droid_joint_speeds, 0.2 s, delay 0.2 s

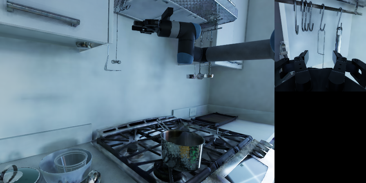R joints -185 -52 50 -179 -26 0, 788 293 609, 51 86 1, 86 -51 0, 52. Camera 228 743 371, 76 -64 -8, -64 -77 4

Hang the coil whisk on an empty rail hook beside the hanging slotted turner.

[-0.02, -0.03, 0.04, -0.01, 0.02, 0.00, 0.39]
